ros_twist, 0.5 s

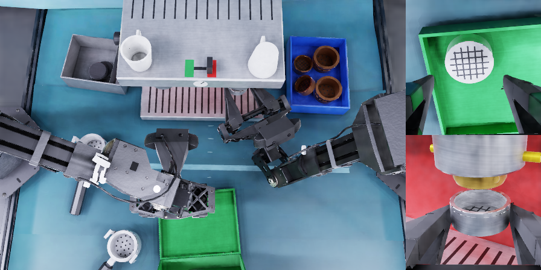R 133 -62 95, 88 45 13, 45 -89 -1, 43. L -112 62 61, 0 0 -100, 1 -100 0, 54. Camera -173 -2 801, 27 1 -96, 2 -100 -1

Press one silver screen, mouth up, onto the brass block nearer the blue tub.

right_twist: {linear: {x: -0.004, y: -0.002, z: 0.022}, angular: {x: -0.02, y: 0.01, z: 0.02}}
right_gripper: {position: 0.000}
left_twist: {linear: {x: 0.000, y: 0.000, z: 0.000}, angular: {x: 0.00, y: 0.00, z: 0.00}}
left_gripper: {position: 0.055}
